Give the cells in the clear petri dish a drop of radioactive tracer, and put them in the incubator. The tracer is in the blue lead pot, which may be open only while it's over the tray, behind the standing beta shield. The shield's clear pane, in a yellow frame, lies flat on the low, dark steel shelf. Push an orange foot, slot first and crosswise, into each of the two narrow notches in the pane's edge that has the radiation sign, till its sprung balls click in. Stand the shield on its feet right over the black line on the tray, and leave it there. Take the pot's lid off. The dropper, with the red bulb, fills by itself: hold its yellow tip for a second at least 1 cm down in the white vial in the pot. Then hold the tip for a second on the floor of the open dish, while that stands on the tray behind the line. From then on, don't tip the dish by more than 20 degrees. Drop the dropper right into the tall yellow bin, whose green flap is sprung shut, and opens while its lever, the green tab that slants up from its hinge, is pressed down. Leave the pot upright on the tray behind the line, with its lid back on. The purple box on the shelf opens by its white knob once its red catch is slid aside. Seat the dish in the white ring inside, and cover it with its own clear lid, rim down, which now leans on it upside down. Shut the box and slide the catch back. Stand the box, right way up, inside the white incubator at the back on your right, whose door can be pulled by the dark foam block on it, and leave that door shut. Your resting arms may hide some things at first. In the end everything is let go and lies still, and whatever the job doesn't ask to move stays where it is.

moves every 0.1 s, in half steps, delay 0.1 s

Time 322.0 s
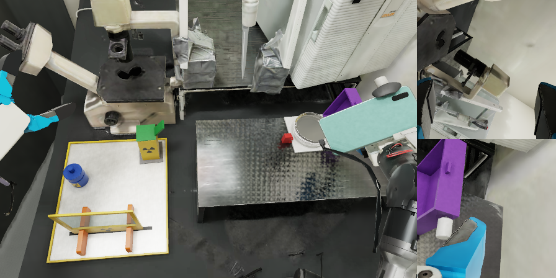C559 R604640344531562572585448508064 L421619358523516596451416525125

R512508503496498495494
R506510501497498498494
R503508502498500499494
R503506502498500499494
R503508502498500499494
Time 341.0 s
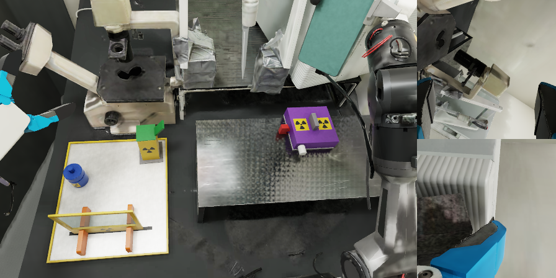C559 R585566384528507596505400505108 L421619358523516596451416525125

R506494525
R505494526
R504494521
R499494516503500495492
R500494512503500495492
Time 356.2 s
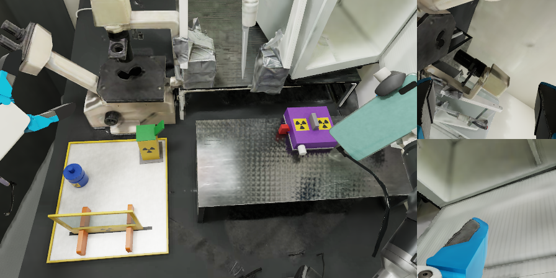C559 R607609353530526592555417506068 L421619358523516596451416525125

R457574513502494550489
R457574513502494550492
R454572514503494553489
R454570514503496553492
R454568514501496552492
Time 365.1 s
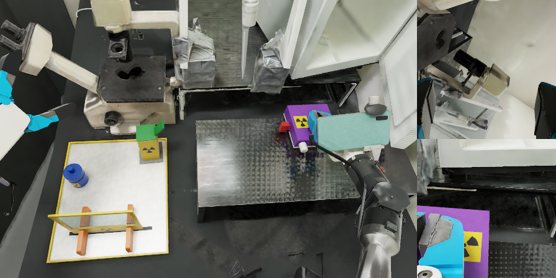C559 R582657367493539592600500508011 L421619358523516596451416525125

R559382538513514490490
R574394548509518489490
R584390547509526489490
R590382541513530490490
R587374542519530493490
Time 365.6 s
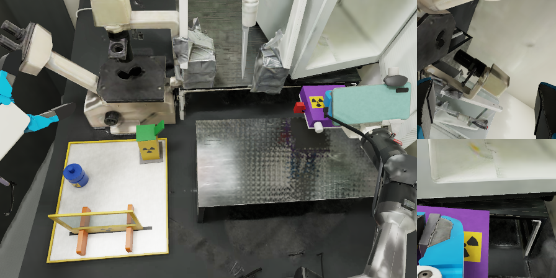C559 R591644376500540592600496501011 L421619358523516596451416525125

R585370545521528492490
R575380558523524493490
R567388567523520493490
R550400552520514494490
R544404555520510494490
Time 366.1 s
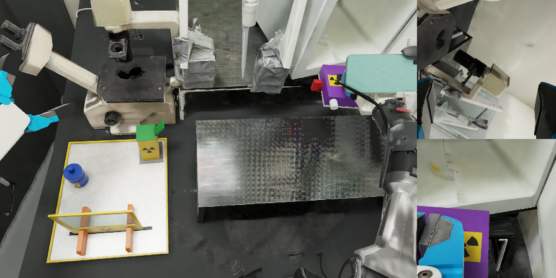C559 R603636387511540591599494490011 L421619358523516596451416525125

R540400565521508492490
R534402551521508492490
R533402558523508493490
R532400567524506491490
R530398554526506492490
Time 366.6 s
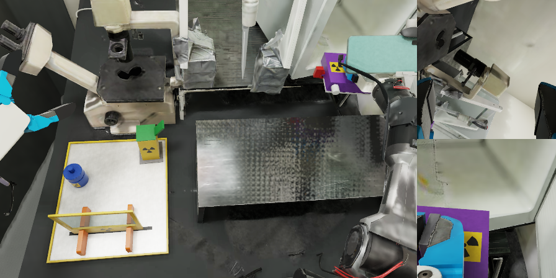C559 R606636400511541591599494490011 L421619358523516596451416525125

R532398559526506492490
R529394567528506493490
R529392553528506493490
R526394556526504495490
R526394565526504495490
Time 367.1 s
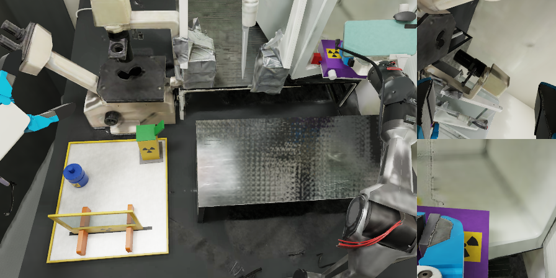C559 R607636414509539592600494492011 L421619358523516596451416525125

R522392551526504495490
R518394555527502498490
R513396562527498498490
R515394549527500498490
R510392553531498500490
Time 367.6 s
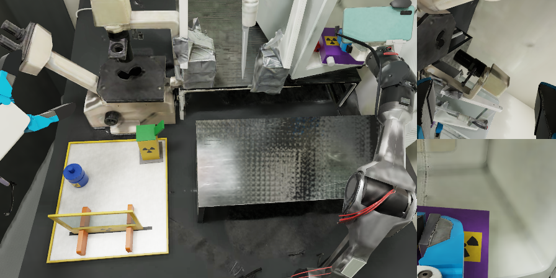C559 R608637428506537593600496495011 L421619358523516596451416525125

R507388561532494501490
R507388546531496500490
R506396539528494501490
R507398537529490502490
R510408525526494500490
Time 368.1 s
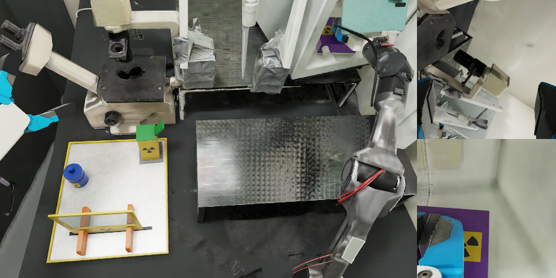C559 R606637440498532595600500503011 L421619358523516596451416525125

R518424509520500498490
R521430496517504496490
R522440495513506494490
R522452495510506495490
R522464495509504496490
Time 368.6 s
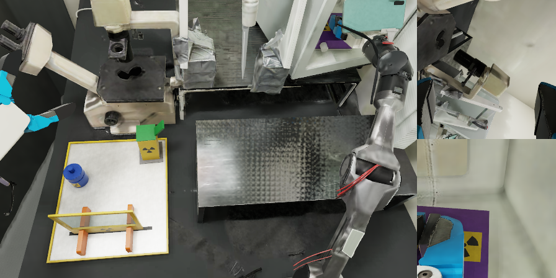C559 R605637444493530595600501506011 L421619358523516596451416525125

R521476496507504497490
R523488498502504497490
R521498496
R520510498498504496490
R520508498499502494534
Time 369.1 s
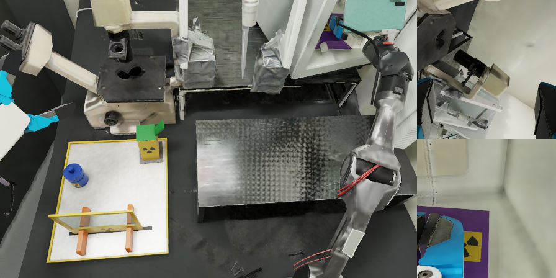C559 R606637444493530595600503506011 L421619358523516596451416525125

R518506497499502494534
R515500498500502493526
R509496496500500496507
R509496496
R508496495
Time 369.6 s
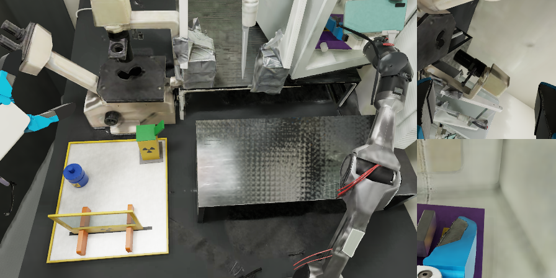C559 R607639444495530595600502505044 L421619358523516596451416525125

R508496495
R508486479
R507474462
R502468443499504497500
R500462434501506498500
R503458438504508498500
R505454447507508497500
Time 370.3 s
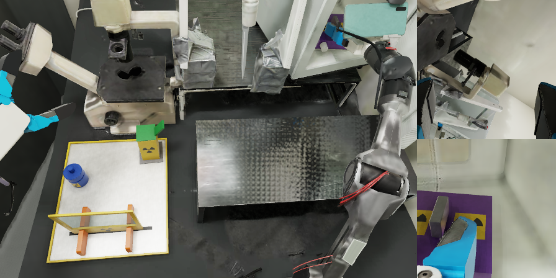C559 R605639436495534594600502505044 L421619358523516596451416525125

R508450456509510496500
R509448463509510496500
R507446469509508496500
R505444473511508497500
R508446479511506497500
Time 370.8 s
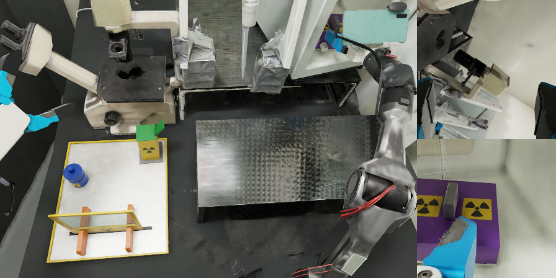C559 R604639429497535594600502502044 L421619358523516596451416525125

R510448480509506496500
R508448479509506496500
R507448476511508497500
R510450480511508497500
R511450486511506497500
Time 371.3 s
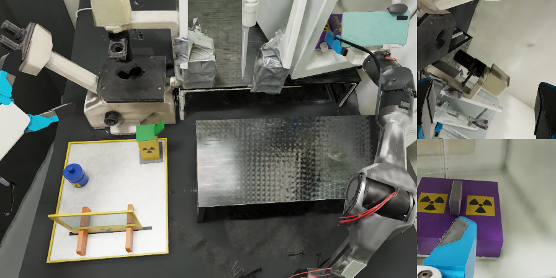C559 R603638426499535594600502501044 L421619358523516596451416525125

R512450491511506497500
R512450491509506496500
R512450491509504496500
R512450491509504496500
R512450491511504497500
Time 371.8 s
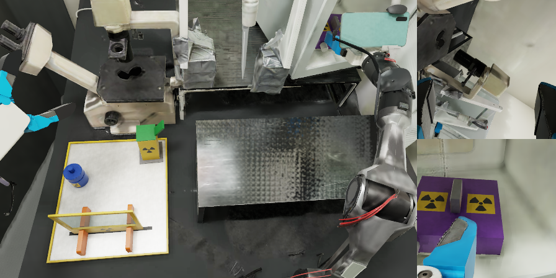C559 R602638425499535594600502500044 L421619358523516596451416525125

R512450491511504497500
R512450491509504496500
R514450492509504496500
R514450492511506497500
R512448491511504497500
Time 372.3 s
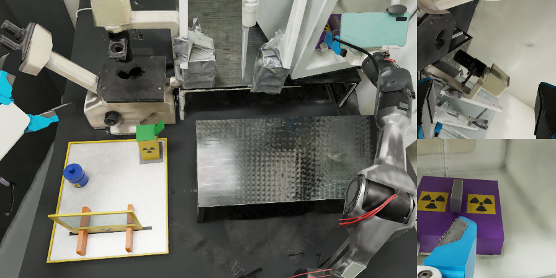C559 R602638425499535594600501500044 L421619358523516596451416525125

R514450492511504497500
R512450491511504497500
R514452492508504498500
R515452491508506498500
R500500500500500500500
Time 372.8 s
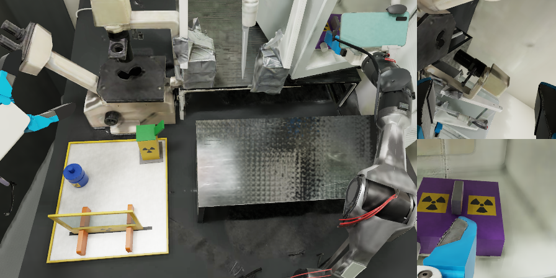C559 R602637425499535594600502500044 L421619358523516596451416525125

hold
R501494498
R504484498
R510464495507504500500
R516440489511506497500
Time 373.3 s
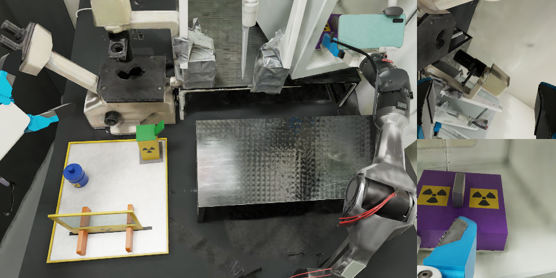C559 R602640426498536593600502501044 L421619358523516596451416525125

R520428486514506497500
R520430486514506497500
R519434488512506496500
R521440489512506496500
R520444491511506497500
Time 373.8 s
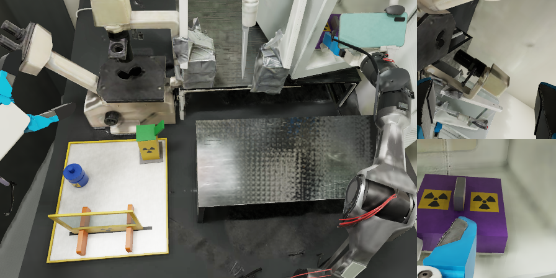C559 R601639425499536593600502501044 L421619358523516596451416525125

R520444491511506497500
R520444491511506497500
R520444491512506496500
R522444490512506496500
R522444490512506496500
R520446491511506497500
R520448491511506497500
R520448491511506497500
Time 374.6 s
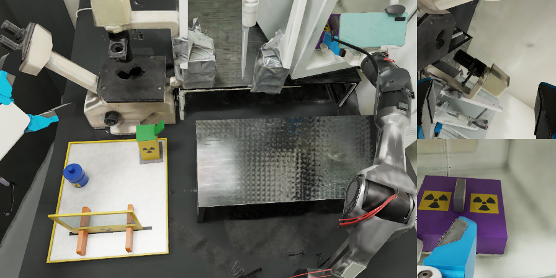C559 R601638425499535594600502501044 L421619358523516596451416525125

R520448491511506497500
R522448490511506497500
R522448490511506497500
R521448489511506497500
R521448489511506497500
R522450490511506497500
R522450490509506496500
R522452490509506496500
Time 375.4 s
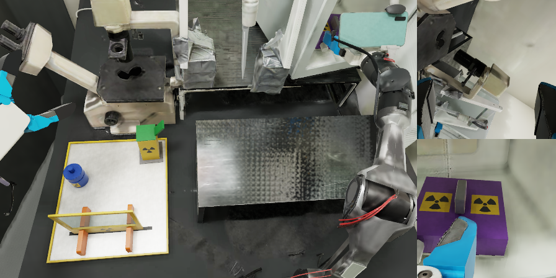C559 R601638425498535594600502501044 L421619358523516596451416525125

R522452490510506499500
R500500500500500500500
hold
R501494498
R505486496
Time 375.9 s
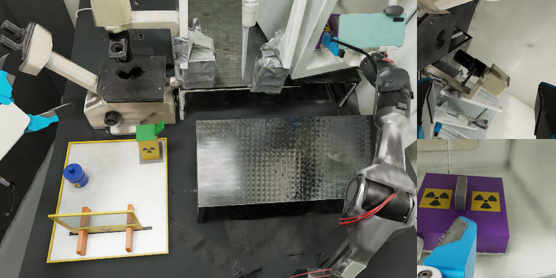C559 R601640426498536593600502501044 L421619358523516596451416525125

R508478495
R509476496
R509476496
R508472472504504498500
R509466447504506498500
R509460424505510496494
R517448412506512494494
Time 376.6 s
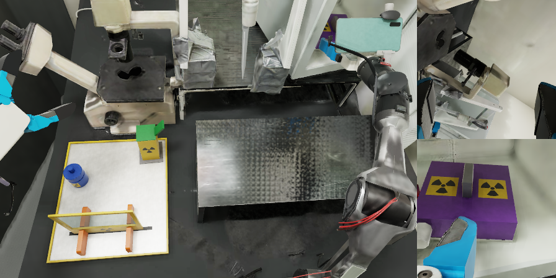C559 R599642421497539592600503502043 L421619358523516596451416525125

R523440418509512494500
R528444416509514494494
R531450411509516494494
R530456406509516494500
R529458433509512494500
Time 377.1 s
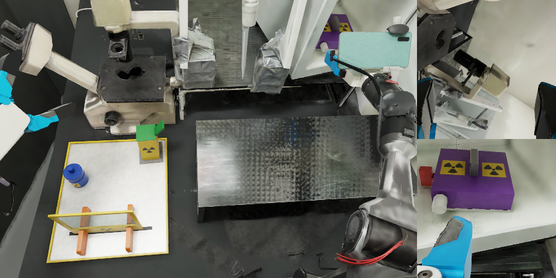C559 R598639404502540592600501497034 L421619358523516596451416525125

R529460433509512494494
R530462425509514494495
R528464409508516495500
R526462434509512494500
R530464432508514495494
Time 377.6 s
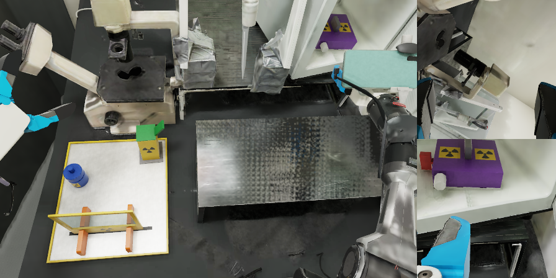C559 R600638390507540592600500492029 L421619358523516596451416525125

R529470422508514495494
R527474406508516495500
R521474431508512495500
R520474433507512497494
R524476423507514497494
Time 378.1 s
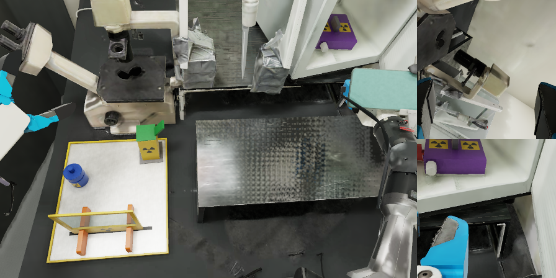C559 R603637376514538591599499485023 L421619358523516596451416525125

R526478408507516497500
R520478433507512497500
R520480433507514497493
R523480425508516498493
R527480411509520496500
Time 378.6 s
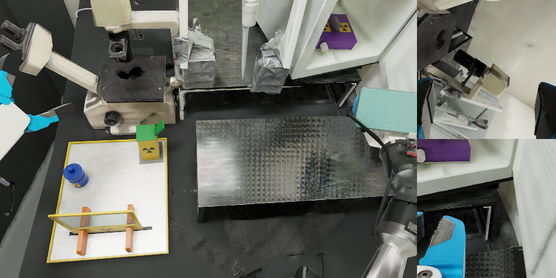C559 R606637362521538590598499478014 L421619358523516596451416525125

R522480434508514495500
R528480440508516495495
R536482433508520495495
R545484422508526495500
R533482443506520494500
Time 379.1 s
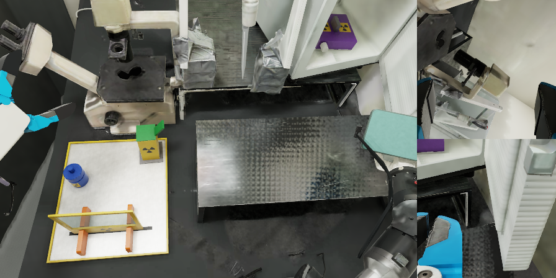C559 R612638348532537588594500466006 L421619358523516596451416525125

R541484452506518494494
R557484453506522494494
R571488445506526494500
R552484461506518494500
R554482465504518493500
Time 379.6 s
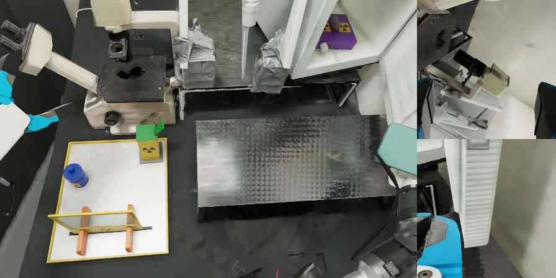C559 R622639338544536582588499453000 L421619358523516596451416525125

R563482466503518495500
R579484459503522495500
R561480469506518494500
R566476477506516494500
R579474478506516494500
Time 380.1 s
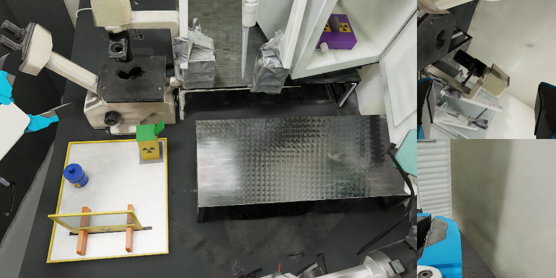C559 R632640333552536578583499445000 L421619358523516596451416525125

R597474475506520494500
R598470497509518494500
R589470519509512494500
R575470530509508494500
R548466520507506493500
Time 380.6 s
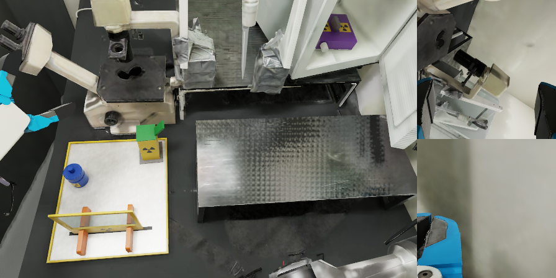C559 R649642334557536574579502438000 L421619358523516596451416525125

R534468521505504491500
R529470522505502491500
R526472526504502493500
R525472520504502493500
R524470515504502493500
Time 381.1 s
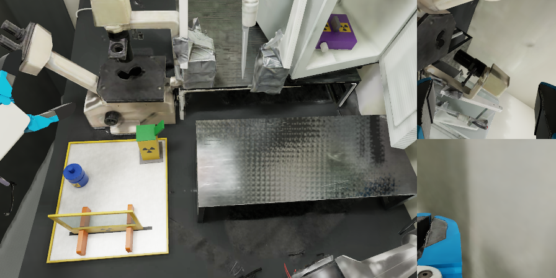C559 R653643340556536575580503439000 L421619358523516596451416525125

R521470508505504491500
R519468507505504491500
R519468507504504493500
R519472507504502493500
R519472507504502493500
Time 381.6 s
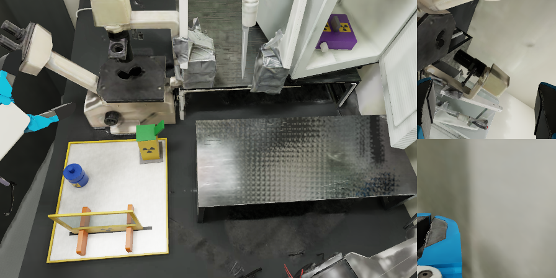C559 R655643344555535576580502440000 L421619358523516596451416525125

R517472503504504493500
R514468499504504493500
R515466495504504493500
R513466494504504493500
R511468493504504493500
